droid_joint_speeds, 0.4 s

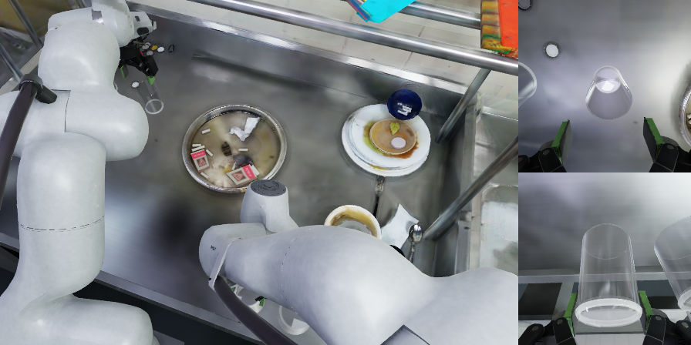R joints 76 18 -22 -134 34 133 29, 220 95 55, -36 1 -93, 0 -100 -1, 68. L joints 14 45 17 -72 -16 120 34, 700 627 167, 10 1 -99, 0 -100 -1, 83. Camera 1 -10 974, 51 18 -84, 33 -94 0

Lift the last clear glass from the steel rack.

[0.01, 0.01, -0.01, 0.01, -0.02, -0.02, 0.01, 0.02, 0.02, 0.18, -0.04, 0.05, -0.02, 0.13, 0.00, 0.05]
